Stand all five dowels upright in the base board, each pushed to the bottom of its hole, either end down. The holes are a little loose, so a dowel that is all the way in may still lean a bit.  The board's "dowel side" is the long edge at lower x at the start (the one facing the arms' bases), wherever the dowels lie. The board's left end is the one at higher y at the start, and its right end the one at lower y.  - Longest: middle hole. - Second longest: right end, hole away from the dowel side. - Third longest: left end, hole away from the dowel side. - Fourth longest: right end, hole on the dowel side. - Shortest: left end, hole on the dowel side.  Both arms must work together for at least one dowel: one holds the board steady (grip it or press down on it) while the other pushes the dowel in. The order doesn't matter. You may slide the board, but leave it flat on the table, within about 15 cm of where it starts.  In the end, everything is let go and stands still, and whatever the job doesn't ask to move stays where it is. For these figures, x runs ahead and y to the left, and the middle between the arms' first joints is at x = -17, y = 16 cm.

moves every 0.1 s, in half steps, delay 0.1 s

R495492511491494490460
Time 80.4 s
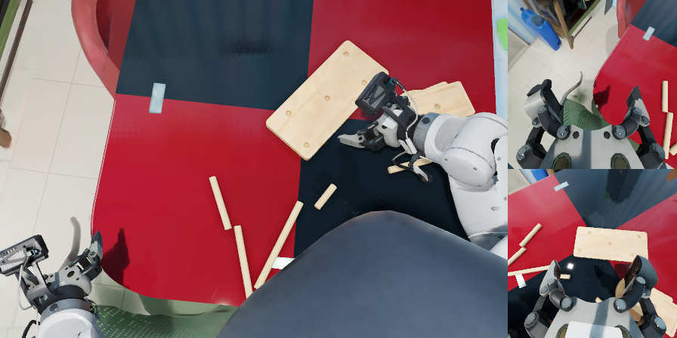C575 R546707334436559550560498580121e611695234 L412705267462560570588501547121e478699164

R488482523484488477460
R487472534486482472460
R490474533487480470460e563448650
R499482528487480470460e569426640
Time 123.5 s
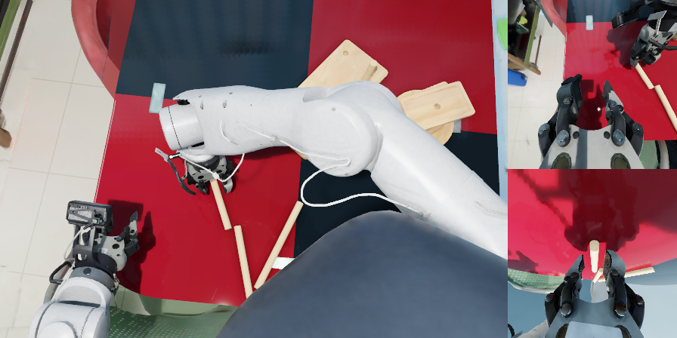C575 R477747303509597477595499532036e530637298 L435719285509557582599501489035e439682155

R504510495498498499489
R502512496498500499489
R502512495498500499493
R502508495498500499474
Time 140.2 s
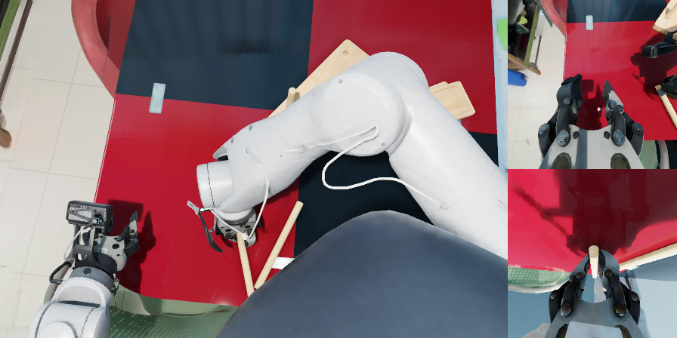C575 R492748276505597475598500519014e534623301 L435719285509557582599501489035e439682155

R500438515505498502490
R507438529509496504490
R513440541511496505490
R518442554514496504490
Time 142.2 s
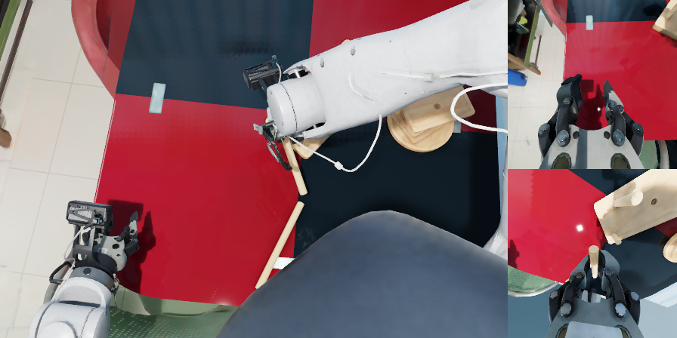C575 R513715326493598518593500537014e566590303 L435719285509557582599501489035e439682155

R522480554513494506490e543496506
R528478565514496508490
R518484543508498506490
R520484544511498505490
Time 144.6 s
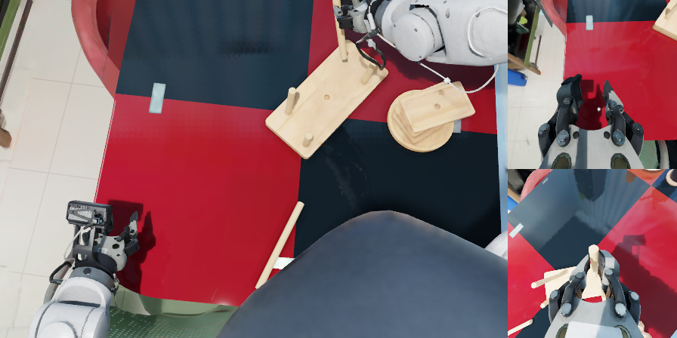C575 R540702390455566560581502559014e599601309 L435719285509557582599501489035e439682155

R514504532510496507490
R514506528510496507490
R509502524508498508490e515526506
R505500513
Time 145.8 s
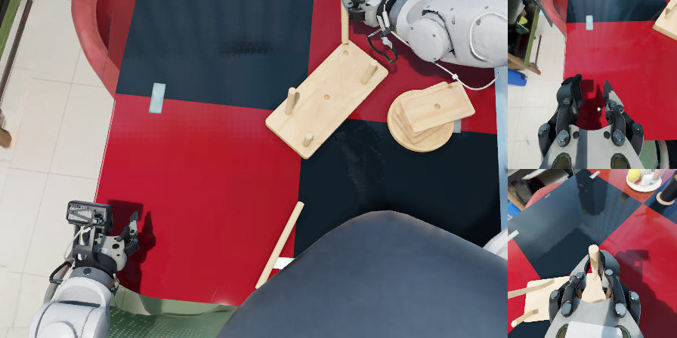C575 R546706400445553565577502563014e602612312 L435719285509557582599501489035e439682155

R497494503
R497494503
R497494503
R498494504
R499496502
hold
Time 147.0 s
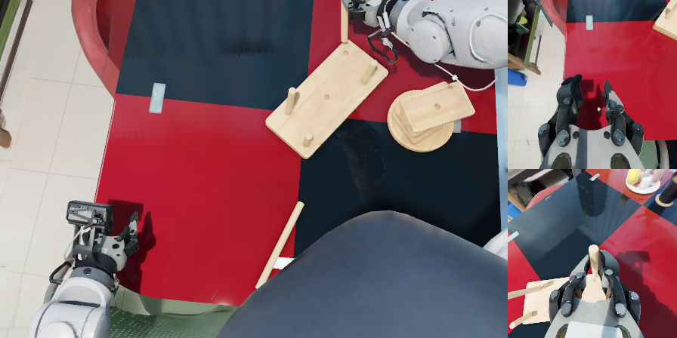C575 R546707400444551566577502564014e603613312 L435719285509557582599501489035e439682155

R521542477
R509528489
R507522494
R502512501
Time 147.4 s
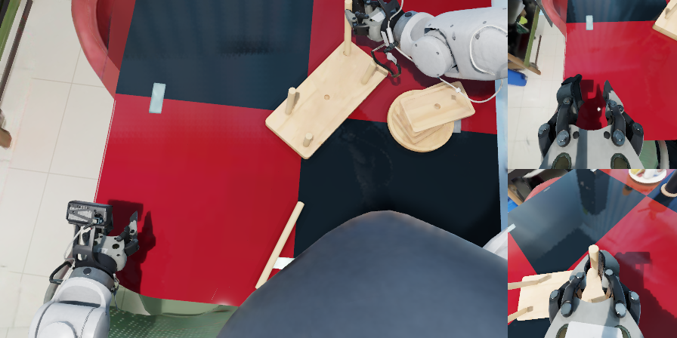C575 R549714396444552565577503564014e604616313 L435719285509557582599501489035e439682155

R498506504
R496506505
R496504505
R497506503
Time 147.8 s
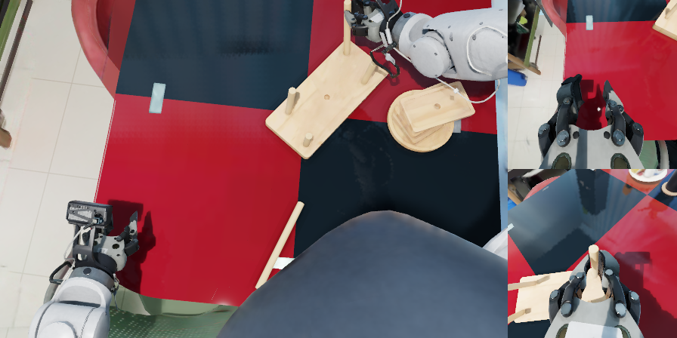C575 R549715397444552565577503564014e603618313 L435719285509557582599501489035e439682155

R497506503
R503506497505500502490
R508504492510500507490
R517506481512502512490
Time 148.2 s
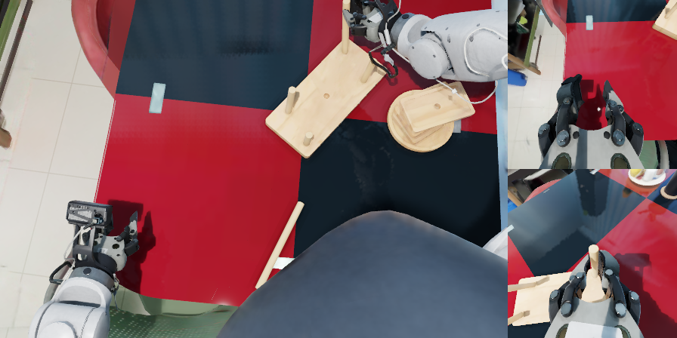C575 R548715397443548566577502564014e603619313 L435719285509557582599501489035e439682155

R519506476514502513490e535528491
R519510478512500512490e532528492
R513508486506502507490
R512508488505502504490
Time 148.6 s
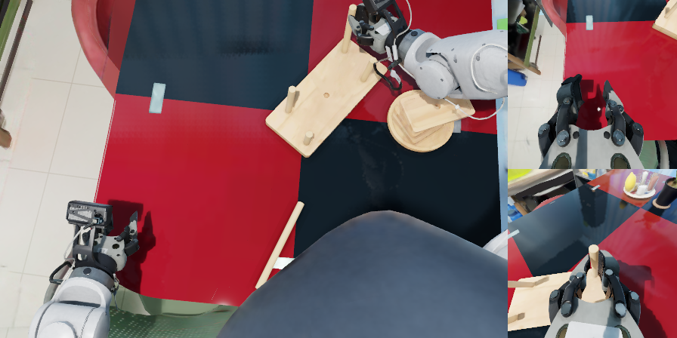C575 R551715394440537571577502564014e608623312 L435719285509557582599501489035e439682155

R507504488506500507490
R510508487506500507490
R509508489507500505490
R509506489505500504490
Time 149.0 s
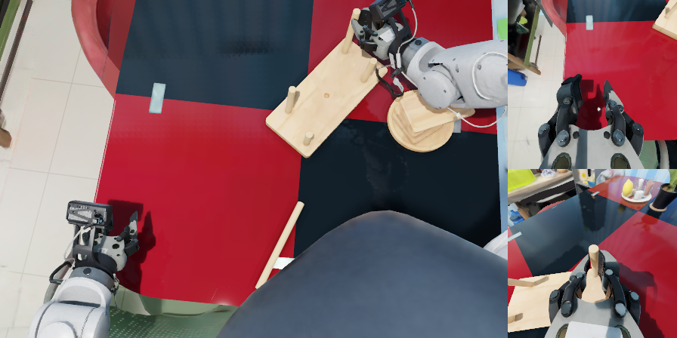C575 R552715392438530573577503564014e609626312 L435719285509557582599501489035e439682155

R511506490505500504490
R508506492
R504506495
R503504499
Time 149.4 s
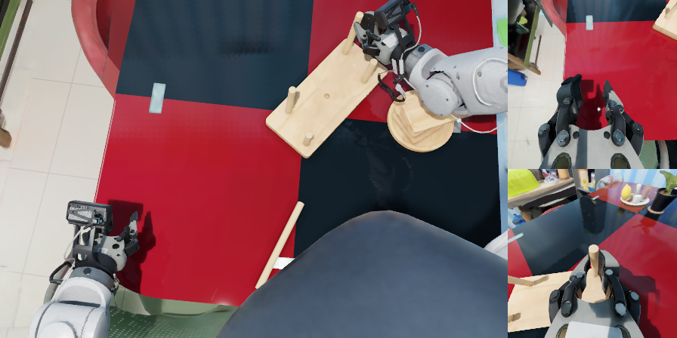C575 R554715390438526574577503564014e610628312 L435719285509557582599501489035e439682155

R503504499
R503504499
R503504499
R503504499
R503504499
R501504498
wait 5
R500500500500500500523
R500500500500500500523
R513492481492508494518
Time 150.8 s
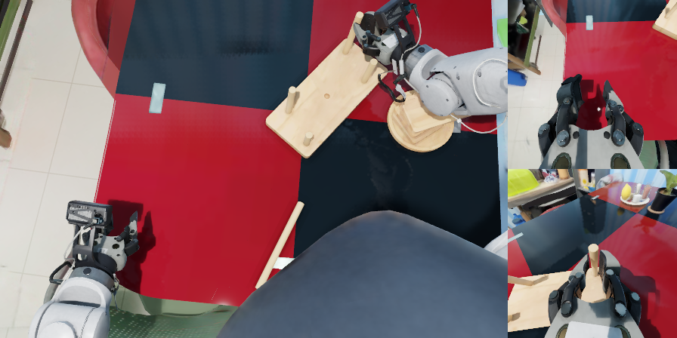C575 R554716390438527574577503564025e611627311 L435719285509557582599501489035e439682155

R525484463484516486500
R518472449481520489500
R505466443480522491500
R492470435478520490500e522442470
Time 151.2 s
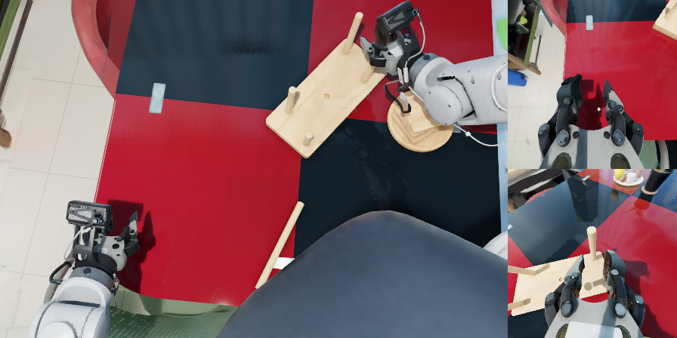C575 R559716383449541576583501556035e616620308 L435719285509557582599501489035e439682155

R482472431478518490500e508446477
R482476457486512496500
R477484457487510494500
R481494444482516492500
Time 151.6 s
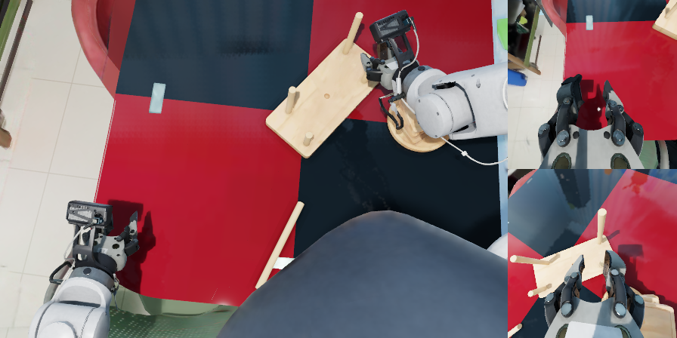C575 R559714370465558574591502542035e618610303 L435719285509557582599501489035e439682155

R470490445485510495500
R469490447486510496500
R468496440483514495500
R464498438481512498500
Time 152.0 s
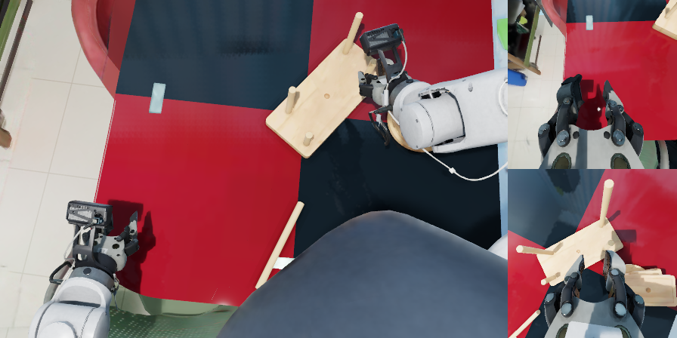C575 R557714358478569569595500531035e617608303 L435719285509557582599501489035e439682155

R462502437481512498500
R465506436481514498500
R459508434481512498500
R462510433481512498500e454498525
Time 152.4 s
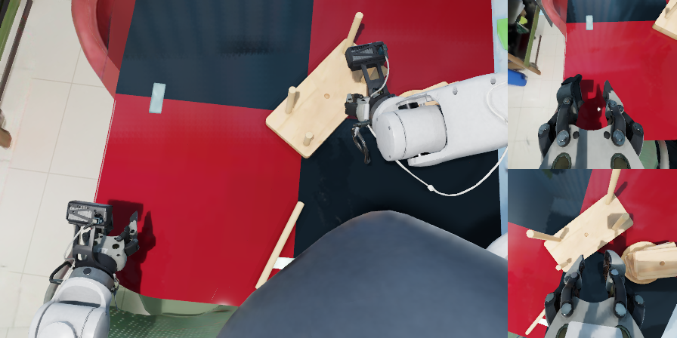C575 R552716347486578561598501521035e617611304 L435719285509557582599501489035e439682155

R459510434482512501500e440486528
R460508437484510497500
R471504461490504498500
R469506460489504500500
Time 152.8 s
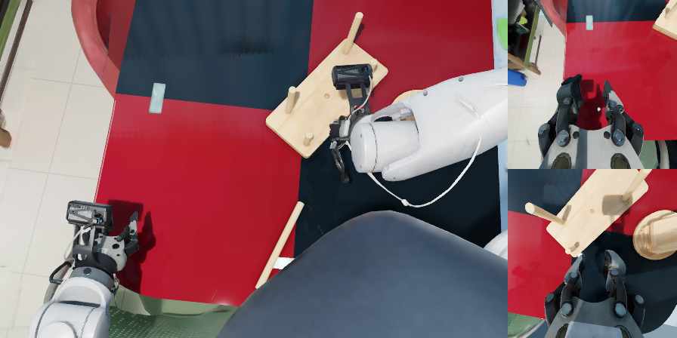C575 R546719333494586550600501510035e608611309 L435719285509557582599501489035e439682155

R469512447483512499500e429476517
R460512441483512499500e416472517
R472502470495504498500
R469506467491506500500
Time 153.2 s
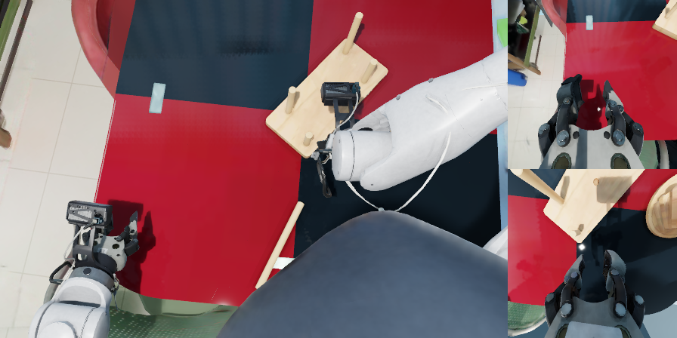C575 R540722321499592539600500501035e595609313 L435719285509557582599501489035e439682155

R466514452484512502500
R460516443481512503500e442498507
R473508466490508502500e455492502
R473508468491508500500
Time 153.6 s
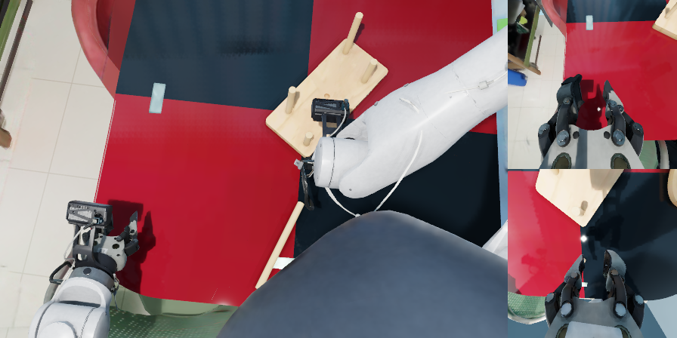C575 R535725311501596528600501493035e587610315 L435719285509557582599501489035e439682155

R466514452484512502500
R459518445481512503500
R461520445481514505500
R459522445480516506500
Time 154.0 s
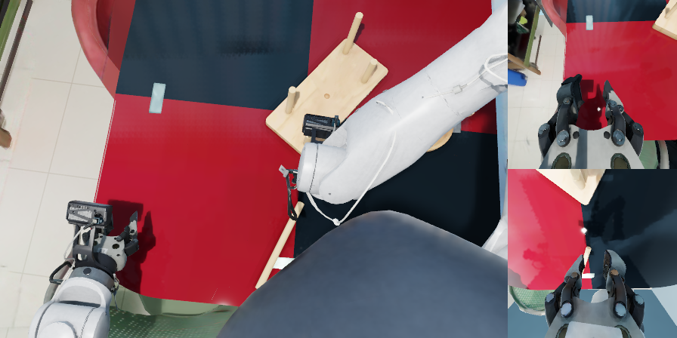C575 R529729300503599515599500483035e579612316 L435719285509557582599501489035e439682155

R465520450481514505500
R465522450481514505500
R464524449480518506500
R471520461482514505500e497538507
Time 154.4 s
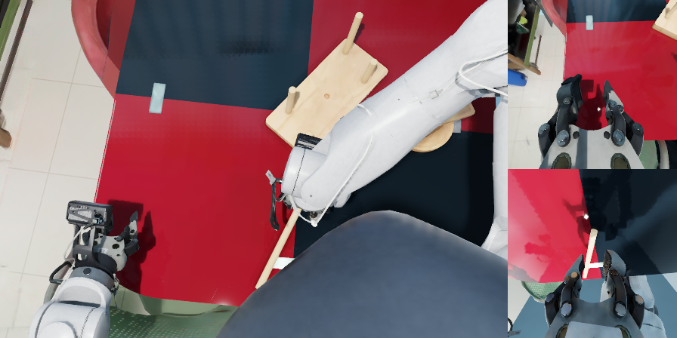C575 R523733290501600502596500473035e575617317 L435719285509557582599501489035e439682155

R476520470484512506500e504536506
R478520471486514507500
R481518474487512505500
R484512482489508506500
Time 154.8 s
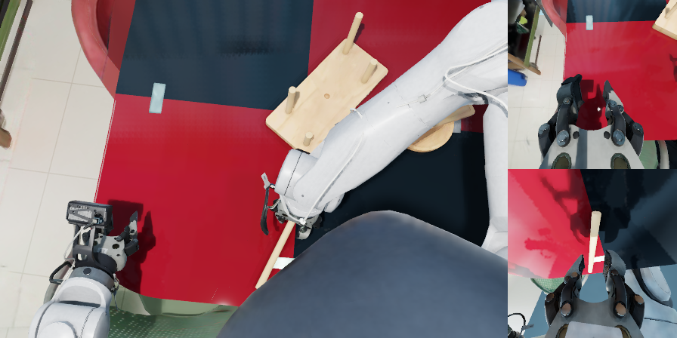C575 R519738282496599489593500464035e574624318 L435719285509557582599501489035e439682155

R487510490491508505500
R490510493494508504500
R489508495494508504500
R491506496494506504500
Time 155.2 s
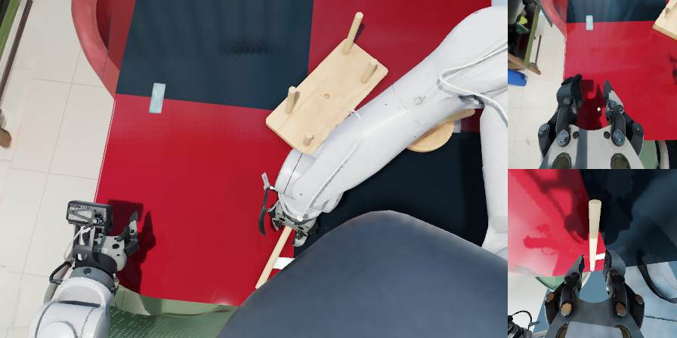C575 R517741278493598481591499458035e575627318 L435719285509557582599501489035e439682155

R491506500496504505500
R491506500497504503500
R492506499497506503500
R490504498498504504500
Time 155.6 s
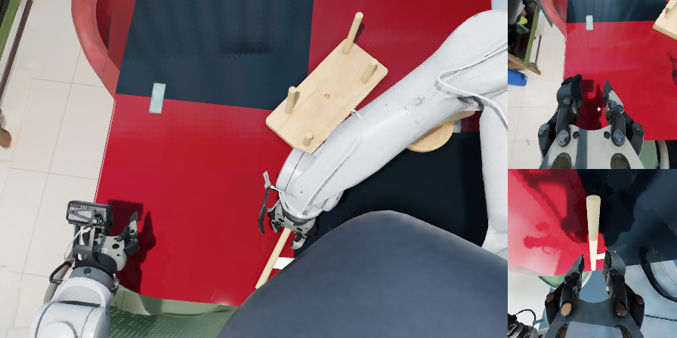C575 R516743277491597478590499456035e576629318 L435719285509557582599501489035e439682155

R493502501
R494498504
R494496504
R494496504
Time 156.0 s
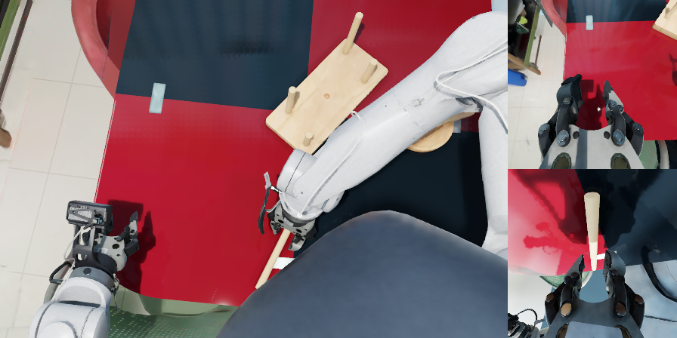C575 R515743276489597477589499454035e576630318 L435719285509557582599501489035e439682155

R494496504
R494496504
R496498505
R498498504
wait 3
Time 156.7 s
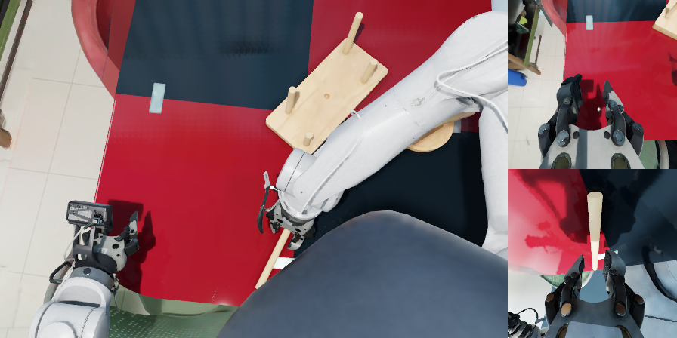C575 R515743277489597477589500454035e576630318 L435719285509557582599501489035e439682155

hold
R501510498
R501518498
R502522495
R504520495
R507518494
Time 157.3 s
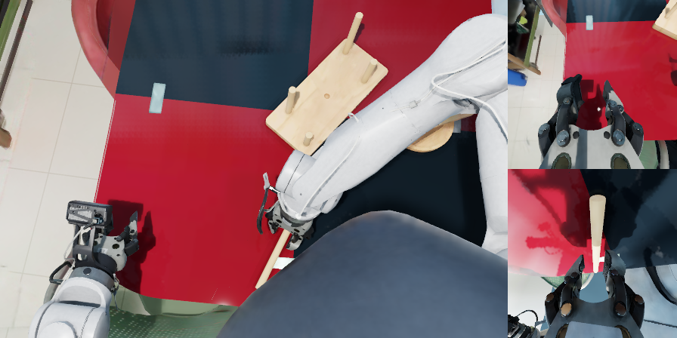C575 R514746277488597478589500454035e575632318 L435719285509557582599501489035e439682155

R504516495
R504510495
R503510497498498499490
R503512497498498499490
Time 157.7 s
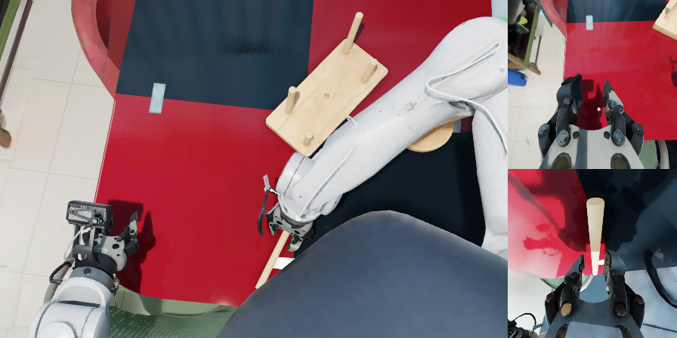C575 R515748276488597477589500454034e574633318 L435719285509557582599501489035e439682155

R505514498499500497493
R505510498499500497473
R503506497498500499474
R503504497500500500487
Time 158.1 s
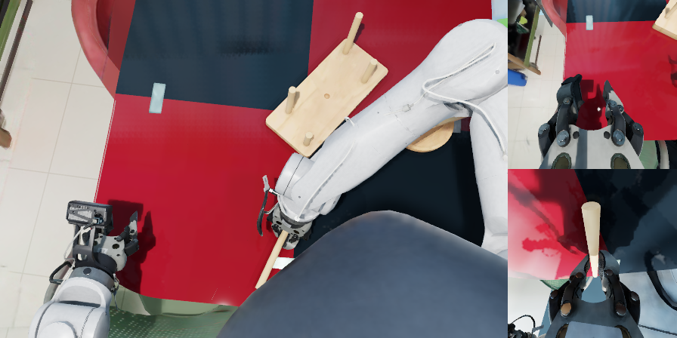C575 R515749276488597477589500455014e574634318 L435719285509557582599501489035e439682155

R505504498501500498487
R506502496499500497487
R506502496
R503502497
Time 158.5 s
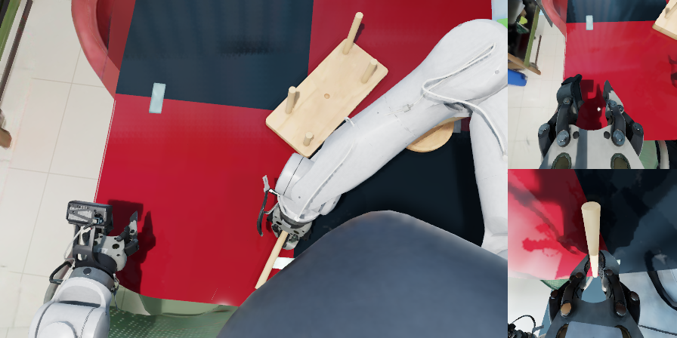C575 R515749276488597477589500455014e574634318 L435719285509557582599501489035e439682155

R503502497
R503502499
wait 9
R502486501
R502468501
R501454518510492498490
R501448531519484495490
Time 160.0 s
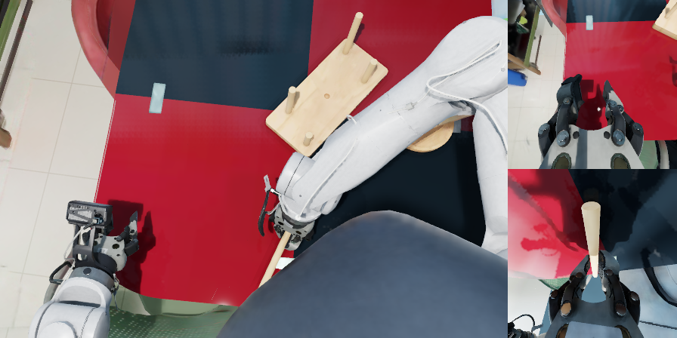C575 R516746276491597478590498456014e574632318 L435719285509557582599501489035e439682155

R503446543524480495490
R508448552524478495490
R512450567527478494490e515456496
R517448575528478495490
